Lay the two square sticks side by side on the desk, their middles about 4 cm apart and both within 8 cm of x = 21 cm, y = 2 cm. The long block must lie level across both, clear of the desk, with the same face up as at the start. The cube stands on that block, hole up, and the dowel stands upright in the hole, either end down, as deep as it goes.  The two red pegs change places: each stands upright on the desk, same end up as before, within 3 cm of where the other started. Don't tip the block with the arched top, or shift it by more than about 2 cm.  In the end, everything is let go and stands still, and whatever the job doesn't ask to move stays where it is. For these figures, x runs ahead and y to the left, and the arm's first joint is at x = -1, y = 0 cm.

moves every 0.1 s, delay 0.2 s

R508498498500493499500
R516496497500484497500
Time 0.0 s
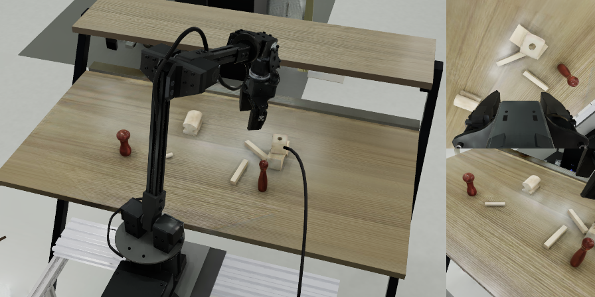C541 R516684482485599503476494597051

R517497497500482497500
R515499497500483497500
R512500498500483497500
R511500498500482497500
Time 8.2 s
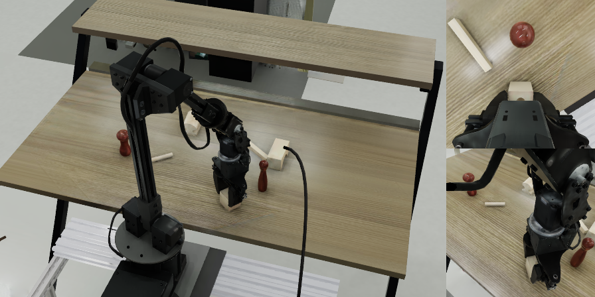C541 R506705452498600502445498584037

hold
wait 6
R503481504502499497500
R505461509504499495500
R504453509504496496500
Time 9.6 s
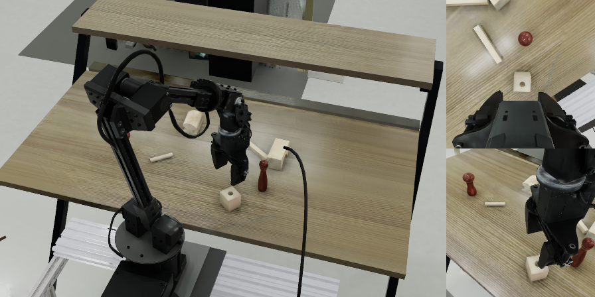C541 R507690454498600503441497581044

R502500529498484504500
R503508529499483502480
R505513528501483500480
R503520522500483500489
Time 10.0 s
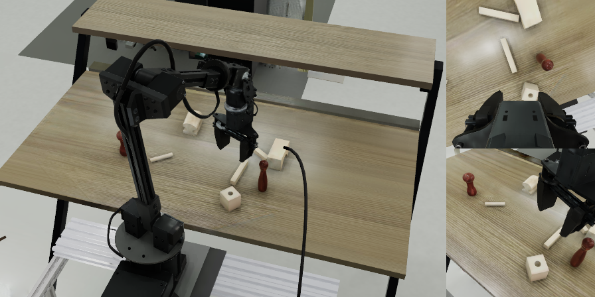C541 R509687465496600499422498563036

R503521517500485500500
R501517511499489501500
R499515506499494501500
R499513503501496500500
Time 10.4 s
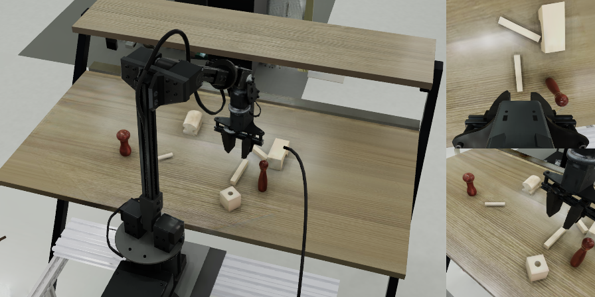C541 R511694471496600498412498547025

R498512502501497500500
R498510501
R497509500499498501500
R497508500499497501500
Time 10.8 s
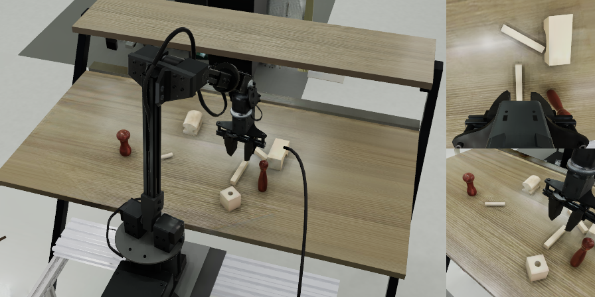C541 R512698474498600500410498543025

R497507501
R499506500
R500507500
R500505501501500500500
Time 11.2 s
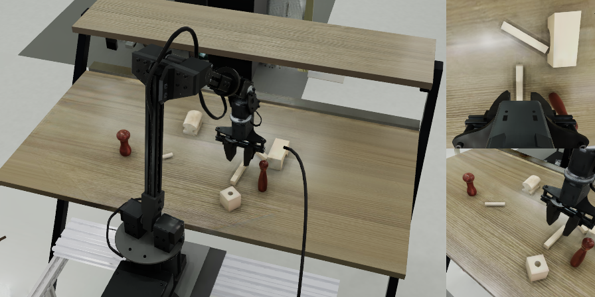C541 R512701474497600499409498541025

R499502500
hold
hold
hold
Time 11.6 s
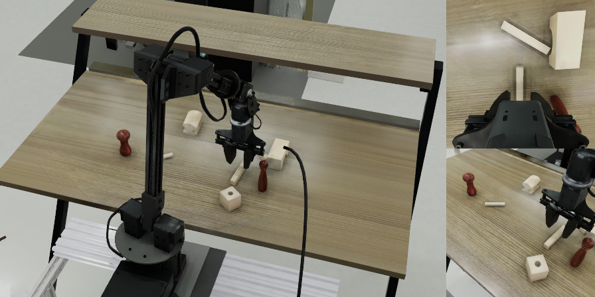C541 R511702474497600500409498541025

hold
R499506501500501500500
R498511502
R497513501498501501500
R497511501
R498507502
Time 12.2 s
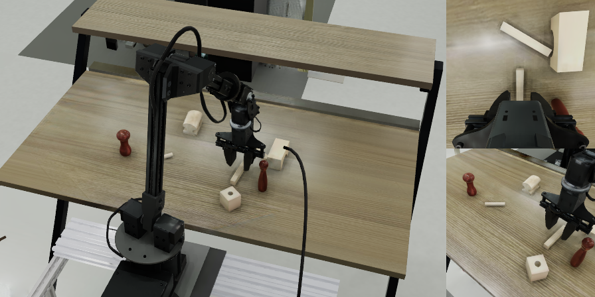C541 R511705474497600500409498541025

R499506502
R500507501
R501508501501500500500
R501508500
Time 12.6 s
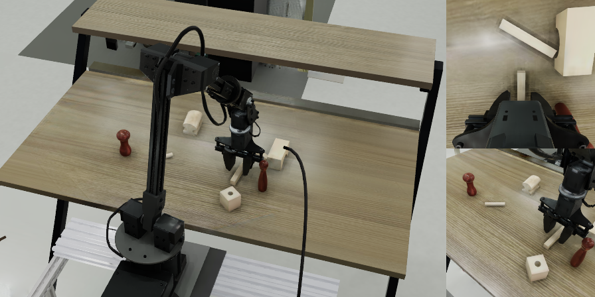C541 R511708475497600499409498541025

R500505499499500500475
R500502500499499500475
R500501500500499500488
R500501500500500500491
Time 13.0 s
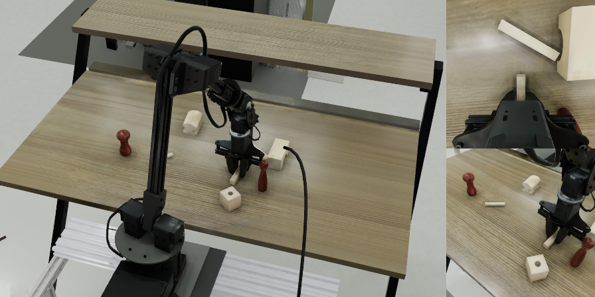C541 R511710475497600500409497542010

R500501500500500500491
R501501500500500500491
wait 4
R502482503501498498491
R504462506503496496491
R490468499502492498491
R475483492501488499491
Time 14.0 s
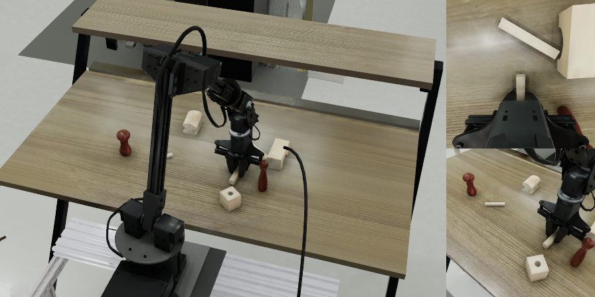C541 R511707474496600499409497541009

R465494490500483499491
R462497491501480499491
R464497493501479499491
R463499492501479499491
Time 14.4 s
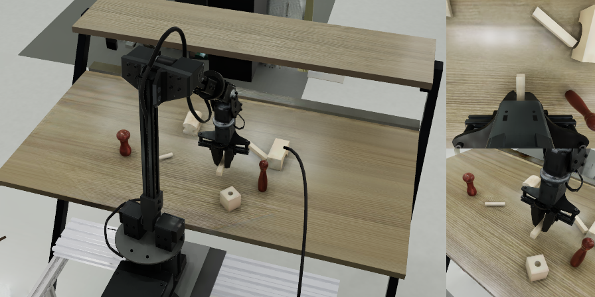C541 R502701473497600501403497526009

R467502492501481499491
R472504492500484500491
R478503494500487500491
R487501497500493499491
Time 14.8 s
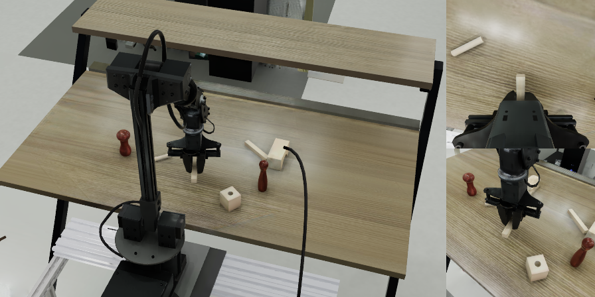C541 R488702470497600500400497501009

R491504498500496499491
R493508498
R494509497499498500491
R495508497
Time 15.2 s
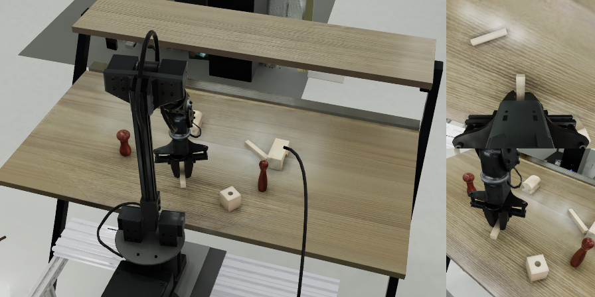C541 R482704469497600501400498491009

R496506498
R496506498499499500491
R497504498
R498505499499501500491
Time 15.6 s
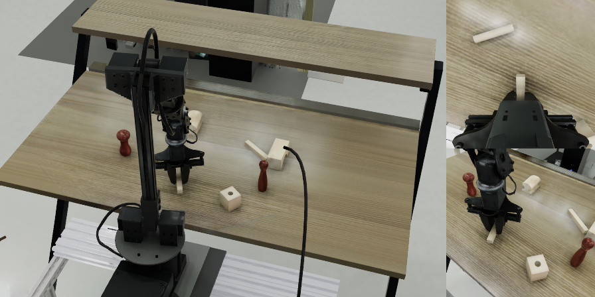C541 R481707468497600499401497489009

R499506500500502501491
R499504500
R500501500500501500514
R500500500500501500514
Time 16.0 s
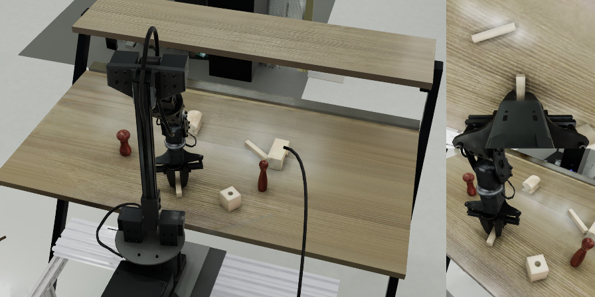C541 R480709468497600499401497489009

R500500499500500500511
hold
hold
hold
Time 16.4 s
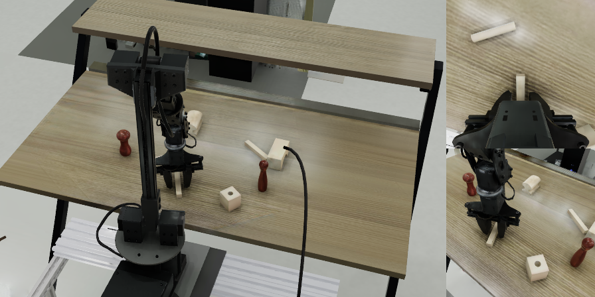C541 R480710468497600499401497489022

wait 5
R501482505502498499500
R503465510505496498500
R513467513504496499500
R521477515502497501500
R529491515498496501500
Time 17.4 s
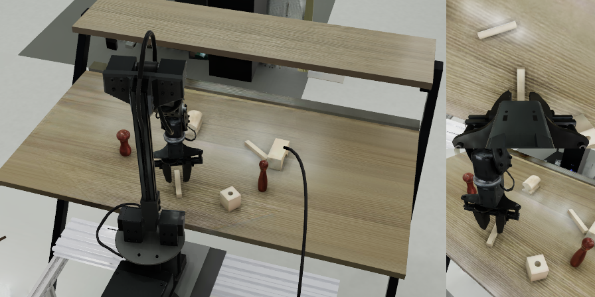C541 R480703468497600500401497487022

R534498517496493501500
R527503513495494501500
R527502514497493501500
R530501517498490501500
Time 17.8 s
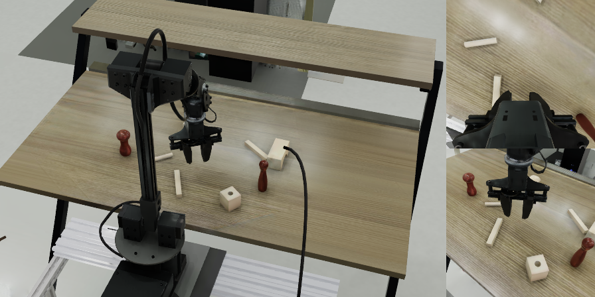C541 R490699475497600498403497475022

R527501515499493500500
R527503514499492500500
R529503517499489501500
R527504515499492501500
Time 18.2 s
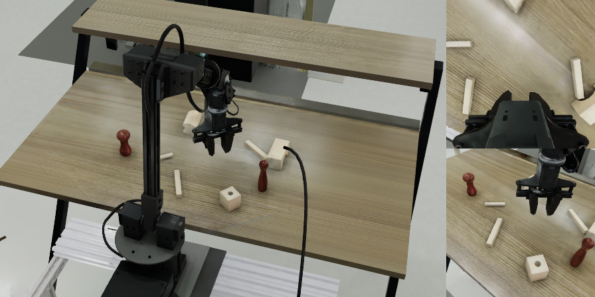C541 R500699481497600497408496462022

R527506514499493501500
R525506514499491501500
R524505513499492500500
R514504506499496500500
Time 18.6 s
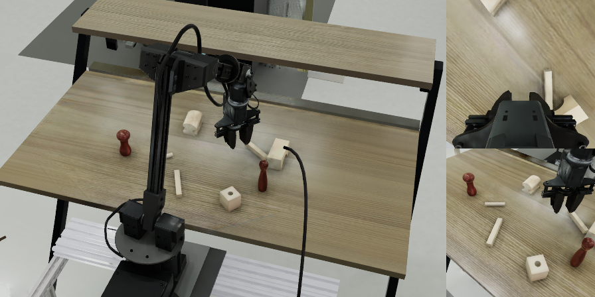C541 R511701489497600496416496447022

R510505504500498500500
R510507506500497500500
R511507506500497500500
R509507505500498500500
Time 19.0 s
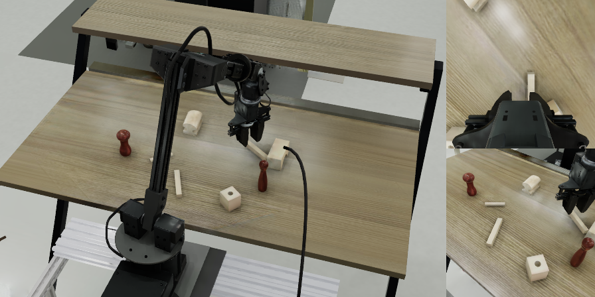C541 R514702492497600496418496443022

R508505504501499499500
R503505501500499500500
R501505499
R499506498
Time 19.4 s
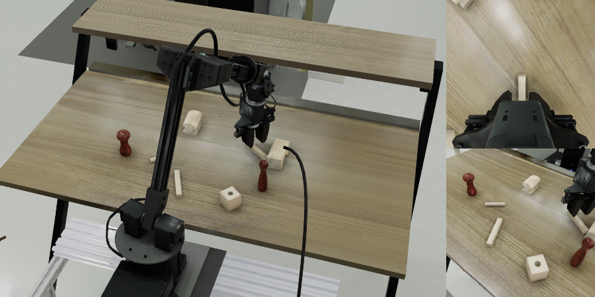C541 R517704493498600496420496440022

R499506497499499500500
R499504498
R500502499
hold
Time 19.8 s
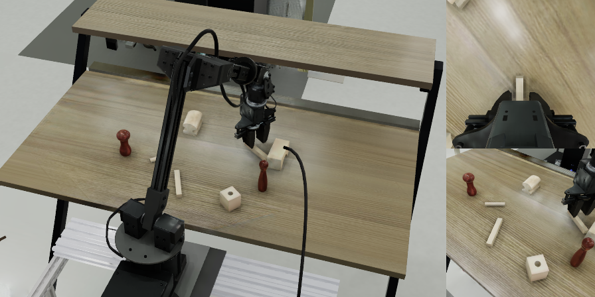C541 R517705494498600497420497440022

hold
R500505500
R500508500
R500509499499498500500
R499508500
R499508500
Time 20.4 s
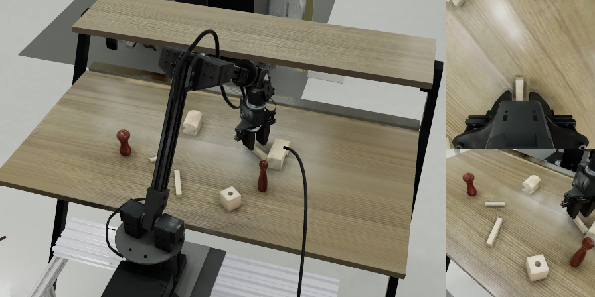C541 R517707494498600497421497439022

R499508499499499499500
R500505499499499499478
R499502500499499500478
R500501500500500500490
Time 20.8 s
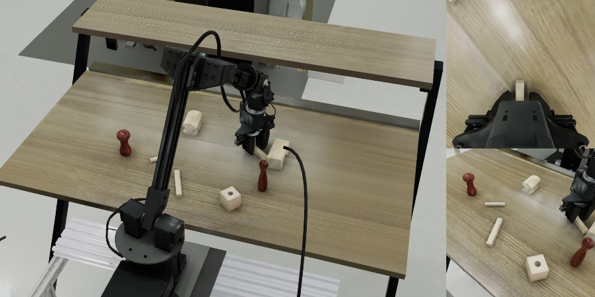C541 R517710494498600497421497439010

R500501500500500500491
R500500500500500500491
R500500500500500500491
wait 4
R501479502502501499491
R503459505504503498491
R491465496504506498491
R477482484502509499491
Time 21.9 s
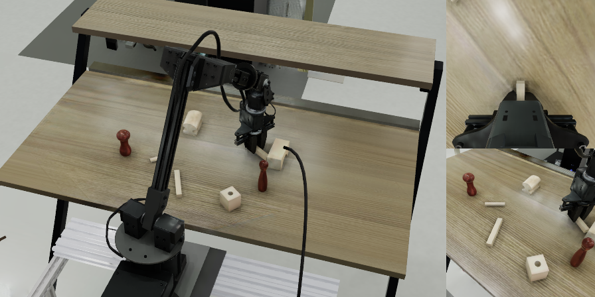C541 R517707493498600497421496439009

R470492479501510500491
R468496479501512500491
R475495483501510500491
R476497483501510500491
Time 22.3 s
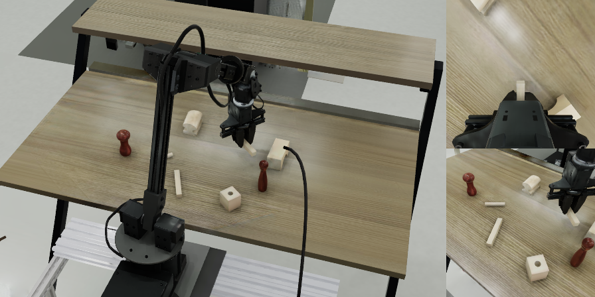C541 R510700487498600499412498452009

R473500481501513499491
R477499484501510499491
R479501485501508500491
R479504484501511500491
